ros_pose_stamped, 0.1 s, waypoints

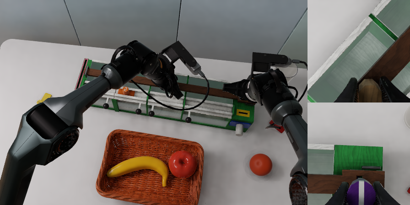R 443 -255 149, 42 -5 -90, -2 -100 4, 22. L 460 -25 122, 24 -26 -93, -74 -67 0, 18. Camera 20 -35 939, 41 5 -91, 12 -99 0
right_pose: {position: {x: 0.4435, y: -0.2551, z: 0.1492}, orientation: {x: 0.976, y: -0.004, z: 0.217, w: 0.023}}
right_gripper: {position: 0.0216}
left_pose: {position: {x: 0.4604, y: -0.0254, z: 0.1223}, orientation: {x: 0.899, y: -0.398, z: 0.166, w: 0.073}}
left_gripper: {position: 0.0177}

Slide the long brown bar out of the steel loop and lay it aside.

right_pose: {position: {x: 0.4480, y: -0.2473, z: 0.1578}, orientation: {x: 0.973, y: -0.001, z: 0.231, w: 0.017}}
right_gripper: {position: 0.0093}
left_pose: {position: {x: 0.4606, y: -0.0248, z: 0.1222}, orientation: {x: 0.902, y: -0.393, z: 0.165, w: 0.074}}
left_gripper: {position: 0.0054}
